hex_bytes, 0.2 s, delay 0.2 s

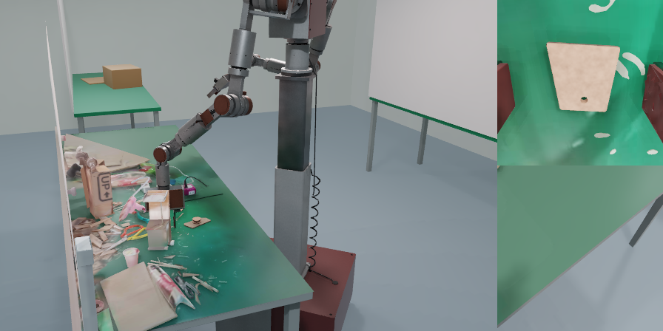R -206 525 2643, -69 68 26, 35 -1 94, 84. L -328 855 1650, 1 100 -1, 97 0 23, 58. Base. Camera 871, 0 34 94, 100 0 0

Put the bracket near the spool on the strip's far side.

8008008008008008000007FD7FF80B8008008004E1800800800
